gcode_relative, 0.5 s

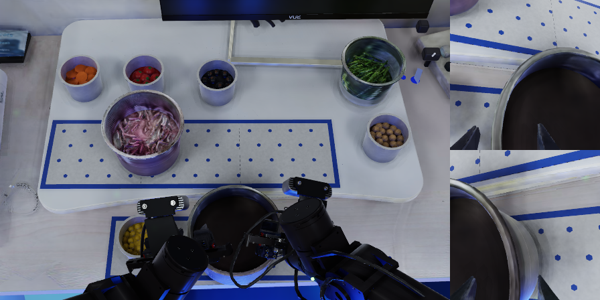R 304 -100 49, 56 29 -78, -4 -93 -37, 44. L 308 40 52, 76 -24 -60, 0 -93 36, 43. Camera -2 -2 857, 50 -2 -86, -2 -100 1

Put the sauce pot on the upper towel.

T1 G91 G1 X2.6 Y1.8 Z-8.7 A0.2 B0.5 C0.2 S0.0
T2 G91 G1 X1.3 Y-2.0 Z-8.6 A-0.2 B0.1 C-0.1 S0.0
